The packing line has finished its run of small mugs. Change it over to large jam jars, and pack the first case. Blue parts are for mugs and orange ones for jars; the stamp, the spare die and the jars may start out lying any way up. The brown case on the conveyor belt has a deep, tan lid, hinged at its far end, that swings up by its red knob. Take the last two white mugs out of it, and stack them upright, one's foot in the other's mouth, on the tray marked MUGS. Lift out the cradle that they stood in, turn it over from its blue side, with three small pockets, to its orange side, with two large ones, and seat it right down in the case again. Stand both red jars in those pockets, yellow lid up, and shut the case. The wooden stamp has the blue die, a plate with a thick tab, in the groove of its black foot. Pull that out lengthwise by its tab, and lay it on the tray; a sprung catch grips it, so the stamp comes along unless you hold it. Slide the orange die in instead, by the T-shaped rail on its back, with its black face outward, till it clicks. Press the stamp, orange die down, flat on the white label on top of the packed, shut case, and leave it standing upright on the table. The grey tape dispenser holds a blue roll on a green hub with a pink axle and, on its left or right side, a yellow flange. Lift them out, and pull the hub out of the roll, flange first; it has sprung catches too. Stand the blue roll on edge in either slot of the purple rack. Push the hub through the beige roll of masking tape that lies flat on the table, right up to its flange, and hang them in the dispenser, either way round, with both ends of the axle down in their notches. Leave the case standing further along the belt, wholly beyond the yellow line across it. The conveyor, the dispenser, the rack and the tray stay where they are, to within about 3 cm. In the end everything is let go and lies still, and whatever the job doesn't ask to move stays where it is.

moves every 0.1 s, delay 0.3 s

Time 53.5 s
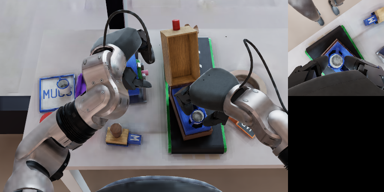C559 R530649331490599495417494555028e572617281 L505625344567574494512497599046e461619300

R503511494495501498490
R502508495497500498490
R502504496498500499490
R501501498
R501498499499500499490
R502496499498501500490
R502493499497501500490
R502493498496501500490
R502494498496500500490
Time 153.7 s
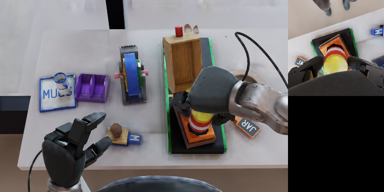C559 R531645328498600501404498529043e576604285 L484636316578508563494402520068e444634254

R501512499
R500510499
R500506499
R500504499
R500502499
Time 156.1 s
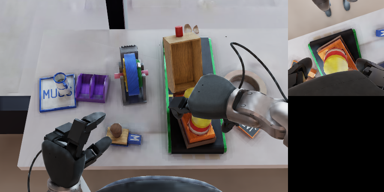C559 R531651328498600500404498530083e575607285 L484636316578508563494402520068e444634254

R500499500500500501506
R499499500500500500506
R500499500500500500505
R500499500500500500505
R500498500500500500505
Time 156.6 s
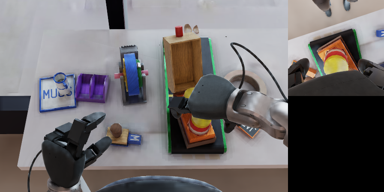C559 R531651328498600500404498529089e575607285 L484636316578508563494402520068e444634254

R500498500500500500505
R500499500500500500505
R500483503502501501500
R500468506503502501500
R497447516510511506500
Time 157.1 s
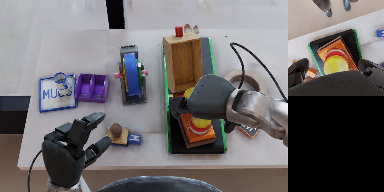C559 R531651328499600500404499529089e575606285 L484636316578508563494402520068e444634254

R496436525517520509500
R496434533520527514500
R496435539519530517500
R496446546513532521500
R496456549508532524500
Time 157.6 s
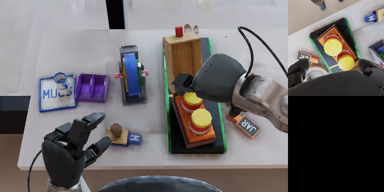C559 R531636334496599513410490543089e576602285 L484636316578508563494402520068e444634254

R497476549497531525500
R499489548490530525500
R499506542481527522500
R499517537476525520500
R498527528471522517500
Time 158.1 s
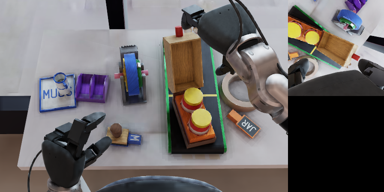C559 R527619354476592530445461574089e569604292 L484636316578508563494402520068e444634254

R496532521469520514500
R494532511471516510500
R497529505475514507500
R498522499481509505500
R496516496485506503500
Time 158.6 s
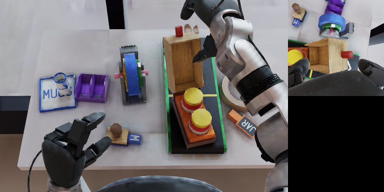C559 R523629367457590505483486597090e552605303 L484636316578508563494402520068e444634254

R498508497491504502500
R497504497494502501500
R498499499
R497496500
R498494502
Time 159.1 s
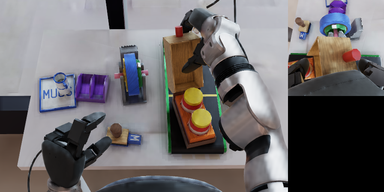C559 R521639366450586488496512599090e540601306 L484636316578508563494402520068e444634254

R497493502
R498494502
R498493502
R498494502
R497494502
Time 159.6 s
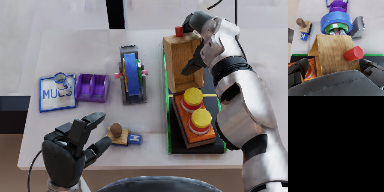C559 R521640365449585486497514599090e538601306 L484636316578508563494402520069e444634254

R499495502
R498495502
R497493502
R497493502
R497493502503499499500
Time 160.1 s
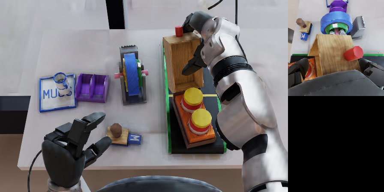C559 R521640365449585486497515599090e538601306 L484636316578508563494402520069e444634254

R499494502
R499495502
R499496502
R500496502
R499495502
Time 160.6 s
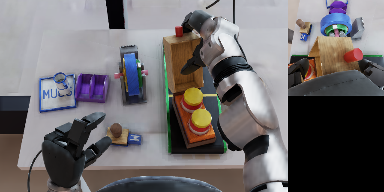C559 R521639365449585487497514599090e539601306 L484636316578508563494402520069e444634254

R498494502
R498494502
R498494502
R498494502
R498495502
R498495501
R498495501
R499496501
hold
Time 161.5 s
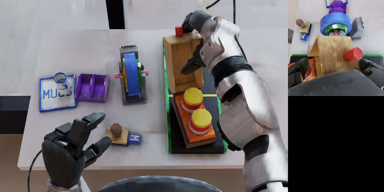C559 R521639365449585487497513599090e539601306 L484636316578508563494402520069e444634254

hold
R501499499
R501500498500498499500
R502496493
R503492489499498499500
R504479481498498499500
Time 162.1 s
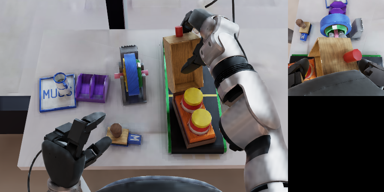C559 R521638365450585487496512599090e541602306 L484636316578508563494402520069e444634254

R502471475496498500500
R505467467495498500500
R506468463494498501500
R507473458493498501500
R508478455492499501500
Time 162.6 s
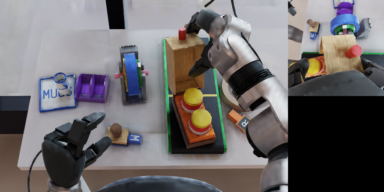C559 R524632358450585483495517598090e551603303 L484636316578508563494402520069e444634254

R510486452492499501500
R510491451492498502500
R511500451491498502500
R510505452492498502500
R509513456493499502500
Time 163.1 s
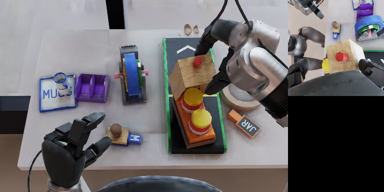C559 R528622339451583473494527596090e564600298 L484636316578508563494402520069e444634254

R509519460493499502500
R507521469495499502500
R507521477496500502500
R505517487
R504513493499500501500
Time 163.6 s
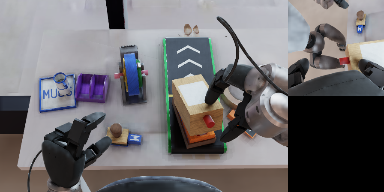C559 R533629319451577460491541591090e574603288 L484636316578508563494402520069e444634254

R503507498
R502505499
R501502500
R501502501
hold
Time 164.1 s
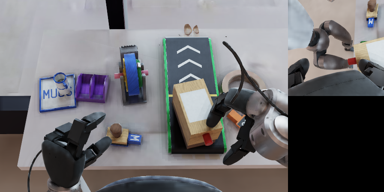C559 R535636313450575456489546588090e576608282 L484636316578508563494402520069e444634254

R501501501
R501501501
R501501501
R501501501
R501502501
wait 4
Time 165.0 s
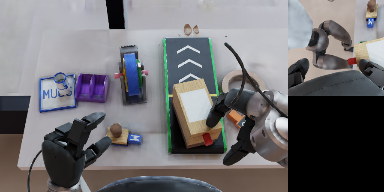C559 R534636313450575456489545589090e576609282 L484636316578508563494402520069e444634254

hold
R508498505502507499460 L498493510498499501481
R515495510505512499460 L496487519496499502481
R522499514509518498468 L495484523486497507486
R525505518512520497483 L495487521476496512494
R530514522515524496493 L497489518470494516500
R534519526517527496500 L498491516468494517500
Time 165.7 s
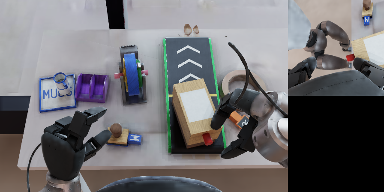C559 R537637314448576462497543590063e576610280 L483634320577513562497403524057e443633255

R538525528518531496500 L499494515469494519500
R541528531520532495500 L498496513470494520500
R539529530519531494500 L499501510470494521500
R537528527517529493500 L500505508471494523500
R531523523514524493500 L501510506472494525500
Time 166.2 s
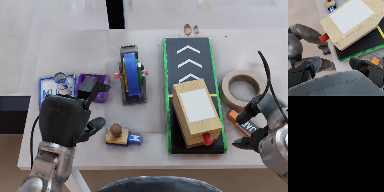C559 R550647322444583498534525591052e574620273 L484631328564559550519425564055e439630261

R525521518512520494500 L501514505472493526500
R516515512508513496500 L502521503474491528500
R510511509505508497500 L503525501476491530500
R506505505503503497500 L505535497482489532500
R502501503 L506540495487487533500e539508523
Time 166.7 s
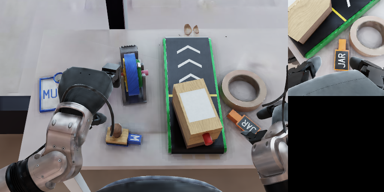C559 R561660332456583535567505574052e563632268 L487634332533592519535469588055e442625281

R501497502 L505543493496484530500
R500498501 L504541494503484527500
R500498501 L499532498508486520500
R500498501 L497524500509489514500
R500498501 L495513503508493508500
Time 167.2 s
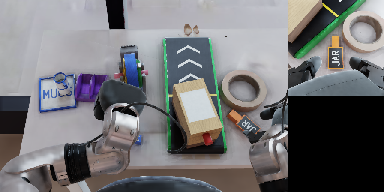C559 R563662333460583539571501571052e560634268 L491652328488599496526507596055e456626292

R500498501 L497506503506496505500
R500498501 L499501504504499503500
L500498504504500501500
L502497504
L502496504
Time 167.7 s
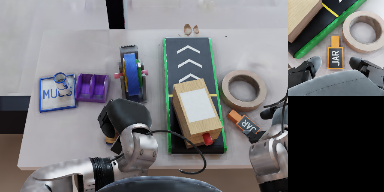C559 R563662333460583539571501571052e560634268 L490662327472596500511504599055e464631290

L501496503
L501496503
L502496503
L502496504
L502496504
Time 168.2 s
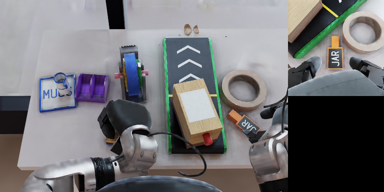C559 R563662333460583540570500571052e560634268 L490662327472596501511503599055e464631290

L502496504
L502496504
L501496504
L501496504
L501496504
L502496504
L502496504
L501496504
L501496504
L502496503
L502496503
L501496504
L501495504
L502495504
L502495504
L502495504
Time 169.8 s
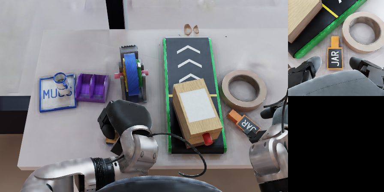C559 R563662333460583540570500571052e560634268 L490663327472596500511503599055e464631290

L502495504
L502495504
L502495504
L502495505
L502495505
L502495505
L502495504
L502496504
L501497503
L501497503
L501497503
L501497503
R496507502 L500503504
R493513504500501501500 L499509505504500501500
R493516505 L498514504
R494515505 L497515503
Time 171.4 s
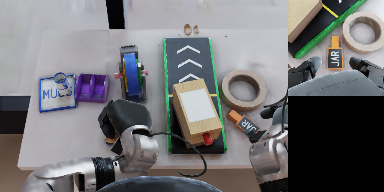C559 R563662334460583540570500571052e560634269 L490662327472596502511501599055e465631290

R497511504 L497511502
R497508503 L499507501
R498505501 L500503501
R498503500
hold
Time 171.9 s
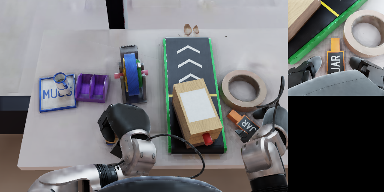C559 R561667336460582540571500571052e557635270 L489668328471596504511499599055e466633288

hold
hold
hold
hold
hold
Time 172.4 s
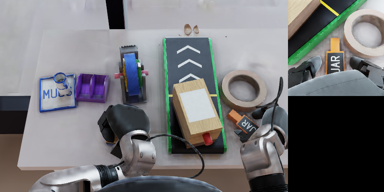C559 R560668336460582540571500571052e556635270 L489668328471596504511499599054e467633287

hold
R500500500500500500460 L500499500500500500460
R500500500500500500460 L500499500500500500460
R500500500500500500460 L500499501500500500460
R500500500500500500471 L500499501500500500470
R500500500500500500471 L500499501500500500470
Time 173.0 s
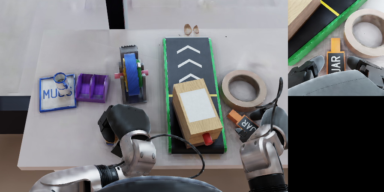C559 R560668336460582540571500570037e556635270 L489668328471596504511499599039e467633287

R500500500500500500471 L500499501501500500470
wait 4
R500488500502498500490 L500491501500503501490
R499477500503496500490 L500483501499506501490
R492460498509491500490 L498480503497519502490
R486451496512486499490 L496483504495529503490
R479447494515483498490 L493490502492535502490
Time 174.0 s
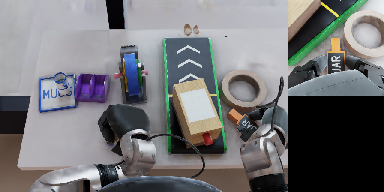C559 R560666336459582541570499571032e557635270 L489667328472596504512500599033e465632288

R474446495516482497490 L495494501491539500490
R471453494515483497490 L494496500492540498490
R472458493514484497490 L494496501494540497490
R465460492514481495490 L494496501495540495490
R457458490515478493490 L495497500496540494490
